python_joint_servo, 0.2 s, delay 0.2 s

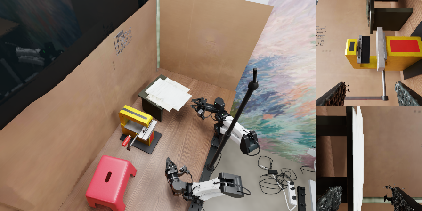R joints -36 24 9 13 -43 -90, 258 -296 249, 99 11 0, 0 1 100, 54. L joints 20 53 5 47 69 90, 247 171 210, 65 -76 -1, -2 -1 -100, 54. Camera 106 617 1367, 26 -55 -79, -90 -43 0
right.servo_j([-0.621, 0.416, 0.166, 0.230, -0.759, -1.569])
right.gripper.move(0.054)
left.servo_j([0.356, 0.932, 0.084, 0.828, 1.212, 1.578])
left.gripper.move(0.054)

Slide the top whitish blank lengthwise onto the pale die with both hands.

right.servo_j([-0.567, 0.509, 0.135, 0.359, -0.687, -1.560])
left.servo_j([0.357, 0.932, 0.086, 0.827, 1.213, 1.579])
